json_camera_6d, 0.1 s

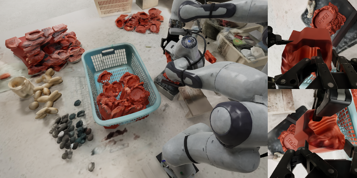R 244 -242 1016, -7 84 53, -99 0 -13, 74. L 264 -169 993, 6 11 99, 6 99 -11, 25. Camera 1035, 0 -57 -82
{"right": {"position": [0.244, -0.242, 1.016], "rotation": [0.108, 0.539, -0.835, -0.992, -0.002, -0.129], "gripper": 0.074}, "left": {"position": [0.264, -0.169, 0.993], "rotation": [0.996, -0.068, -0.054, 0.061, 0.992, -0.110], "gripper": 0.025}}

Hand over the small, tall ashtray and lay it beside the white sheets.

{"right": {"position": [0.244, -0.240, 1.014], "rotation": [0.113, 0.529, -0.841, -0.992, 0.009, -0.128], "gripper": 0.034}, "left": {"position": [0.265, -0.170, 0.994], "rotation": [0.995, -0.073, -0.061, 0.066, 0.992, -0.111], "gripper": 0.050}}
